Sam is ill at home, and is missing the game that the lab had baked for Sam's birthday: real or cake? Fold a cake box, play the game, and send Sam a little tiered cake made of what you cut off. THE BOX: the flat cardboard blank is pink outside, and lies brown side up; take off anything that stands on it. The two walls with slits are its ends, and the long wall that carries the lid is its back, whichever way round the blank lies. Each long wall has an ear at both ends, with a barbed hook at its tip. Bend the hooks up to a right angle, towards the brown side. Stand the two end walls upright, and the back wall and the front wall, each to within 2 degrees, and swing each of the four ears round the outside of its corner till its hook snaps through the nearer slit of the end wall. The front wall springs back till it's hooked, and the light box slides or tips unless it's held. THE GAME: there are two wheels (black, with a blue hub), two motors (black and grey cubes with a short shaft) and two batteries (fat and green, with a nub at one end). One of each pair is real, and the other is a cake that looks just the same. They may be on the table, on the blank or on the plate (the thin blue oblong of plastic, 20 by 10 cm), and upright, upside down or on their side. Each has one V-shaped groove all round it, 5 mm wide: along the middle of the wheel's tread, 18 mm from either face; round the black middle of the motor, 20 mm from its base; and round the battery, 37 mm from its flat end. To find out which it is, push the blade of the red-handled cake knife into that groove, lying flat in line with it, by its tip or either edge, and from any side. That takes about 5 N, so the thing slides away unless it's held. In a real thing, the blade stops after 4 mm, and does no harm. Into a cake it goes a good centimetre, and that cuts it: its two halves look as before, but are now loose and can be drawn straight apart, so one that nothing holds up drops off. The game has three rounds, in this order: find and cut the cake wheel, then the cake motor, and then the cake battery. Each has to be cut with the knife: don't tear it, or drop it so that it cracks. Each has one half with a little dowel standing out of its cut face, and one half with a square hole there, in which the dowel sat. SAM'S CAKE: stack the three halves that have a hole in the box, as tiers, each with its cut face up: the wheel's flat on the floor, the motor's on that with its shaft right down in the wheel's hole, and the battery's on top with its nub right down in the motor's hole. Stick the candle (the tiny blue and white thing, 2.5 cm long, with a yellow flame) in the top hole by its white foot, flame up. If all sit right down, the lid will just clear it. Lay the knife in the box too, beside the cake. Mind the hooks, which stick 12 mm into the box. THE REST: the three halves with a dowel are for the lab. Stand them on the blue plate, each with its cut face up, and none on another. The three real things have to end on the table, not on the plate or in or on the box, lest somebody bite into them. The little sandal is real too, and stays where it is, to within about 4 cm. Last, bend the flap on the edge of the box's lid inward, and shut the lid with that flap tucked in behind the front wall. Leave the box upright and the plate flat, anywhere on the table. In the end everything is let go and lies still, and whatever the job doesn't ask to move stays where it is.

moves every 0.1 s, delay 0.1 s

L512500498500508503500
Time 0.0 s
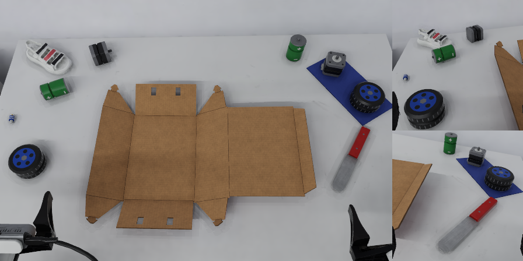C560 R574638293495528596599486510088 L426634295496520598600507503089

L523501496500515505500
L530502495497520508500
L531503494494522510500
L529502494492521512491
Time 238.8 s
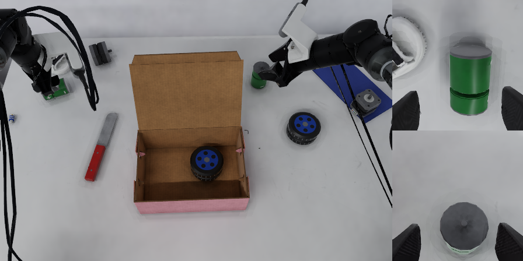C560 R537655379438570535550501587052 L411656373491595529542530414058

L493492489495500502500
L494491489496499501500
L494491489496499501500
L494490489496498501500
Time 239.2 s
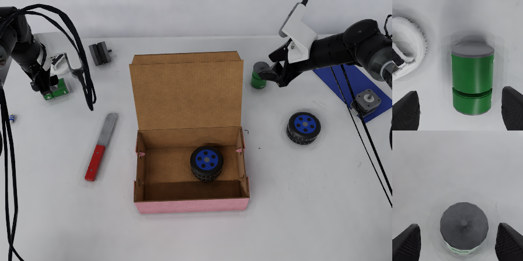C560 R537655379438570535550501587052 L411656374491596527540529413058

L495491490496499501500
L498493493
L499494496
L500497498
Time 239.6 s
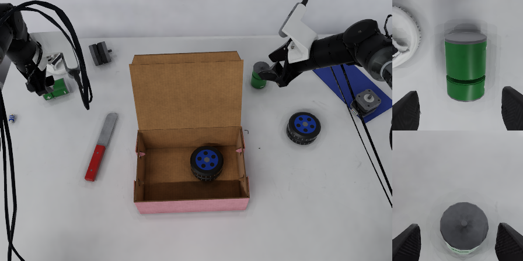C560 R537655379438570535550501587052 L409654371490597524541526412058

hold
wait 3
L499511502
L498521504
L498529505
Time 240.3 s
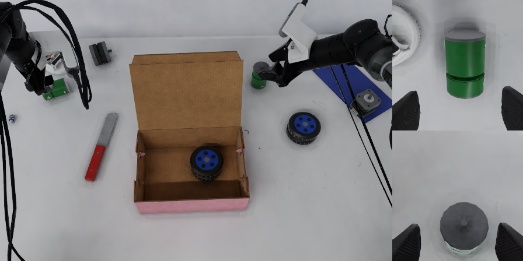C560 R537655379438570535550501587052 L409654371490597524541526412058

L498533505
L498530505
L498520504
L499517503
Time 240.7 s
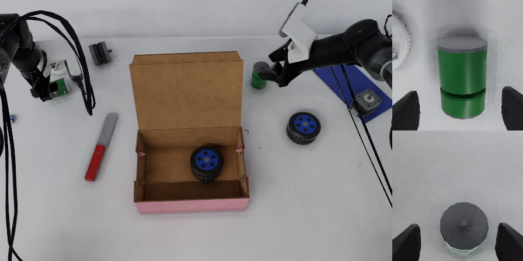C560 R537655379438570535550501587052 L409661372490597523541526412058

L499516503501501500500
L499517503
L499517503
L499517502
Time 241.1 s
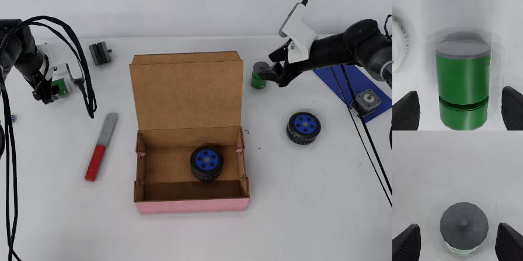C560 R537655379438570535550501587052 L409664373490596524541526413058

L499516502
L499515502
L500512502
L500509501
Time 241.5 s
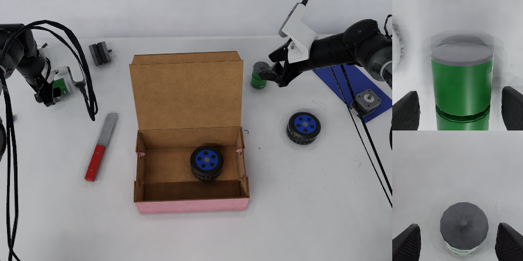C560 R537655379438570535550501587052 L408667373490596524541526413058

L500508501
L500507501
L500507501
L500507501
L501506500
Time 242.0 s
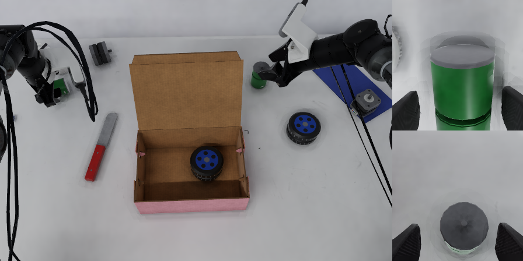C560 R537655379438570535550501587052 L408668373490596524540526412058

L501504500
hold
hold
hold
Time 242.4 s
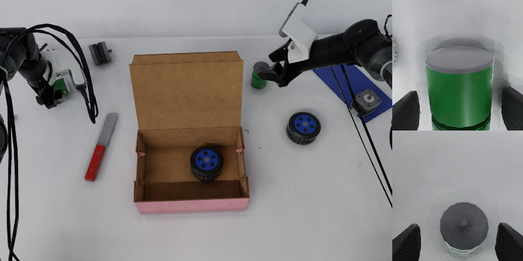C560 R537655379438570535550501587052 L408669373490596524540526412058

hold
L500500500500500500460
L500500500500500500460
L500500500500500500460
L500500500500500500462
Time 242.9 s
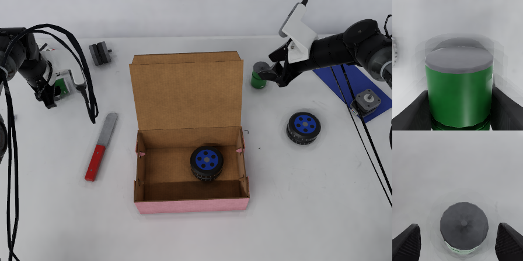C560 R537655379438570535550501587052 L408669373490596524540526412039

L500500500500500500462
L500500500500500500462
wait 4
L500490498
L501480496
L501471495
L501463494
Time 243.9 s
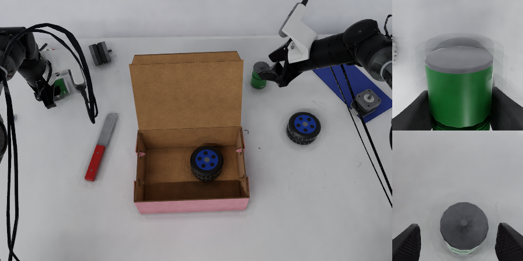C560 R537655379438570535550501587052 L408668373490597523540526412039

L501459495
L500459495
L500460495
L500461494
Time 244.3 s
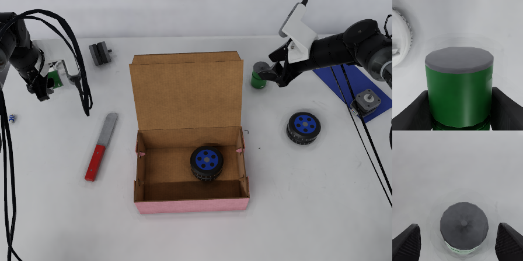C560 R537655379438570535550501587052 L408658371489597524540526412039

L506467485500495498490
L512472475500491497490
L520477468499488495490
L525482464498487494490
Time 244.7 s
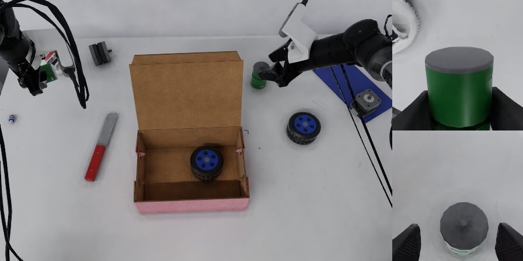C560 R537655379438570535550501587052 L409649367489597524545526414039

L529484464498487493490
L521489475499491495490
L523491475499491495490
L527493473498491495490
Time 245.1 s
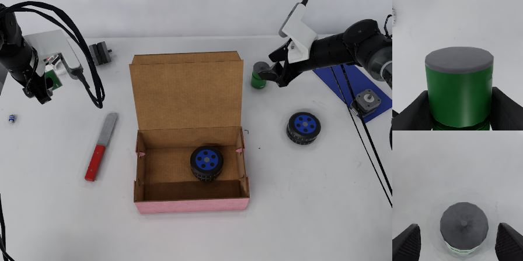C560 R537655379438570535550501587052 L416644357491597522556523420039

L533493469498489494490
L525494478499492495490
L526496478499493495490
L529497475498493495490
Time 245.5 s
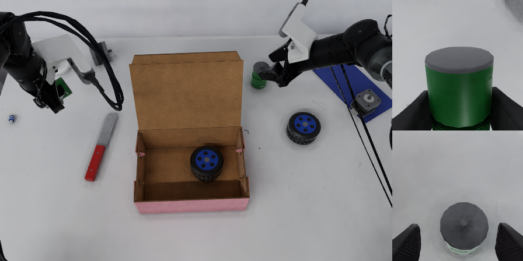C560 R537655379438570535550501587052 L424641349493597521563521426039

L535497471498492494490
L527498480499493495490
L527499480498494495490
L530500478498494495490
